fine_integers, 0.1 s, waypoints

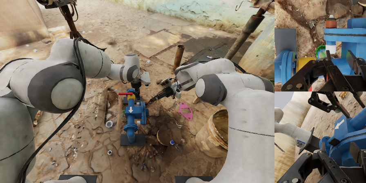R 524 -121 268, -45 88 -14, 53 14 -83, 50. L 561 -15 255, -17 -14 -98, -98 -3 18, 35. Camera 60 -12 919, 64 1 -76, 1 -100 -1
52420,-12101,26796,-14818,-8515,-730,4999,56088,-1495,25513,21135,-20183,-426,3535

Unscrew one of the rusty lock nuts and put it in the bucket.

54913,-14628,20789,-15436,-3673,-1010,5021,56445,-407,24558,21398,-20103,-999,3592
